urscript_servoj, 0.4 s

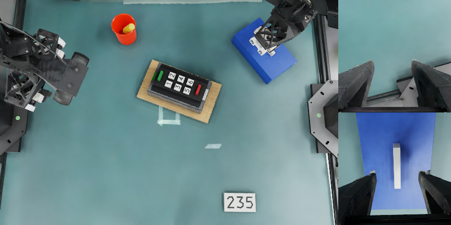R joints -40 -10 42 -1 54 14, 182 -256 81, 5 4 -100, 59 -81 0, 45. L joints 13 -27 40 0 74 33, 49 248 160, 1 -3 -100, -94 35 -2, 39. Camera -149 -7 769, 21 1 -98, 0 -100 -1
servoj([-0.7022, -0.1731, 0.7273, -0.0246, 0.9502, 0.2430]) # right
rq_move(79) # right
servoj([0.2217, -0.4720, 0.7044, 0.0026, 1.2885, 0.5773]) # left
rq_move(103) # left

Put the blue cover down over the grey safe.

servoj([-0.7061, -0.1843, 0.7318, -0.0197, 0.9488, 0.2455]) # right
rq_move(80) # right
servoj([0.2193, -0.4414, 0.7058, -0.0005, 1.2835, 0.5756]) # left
rq_move(100) # left
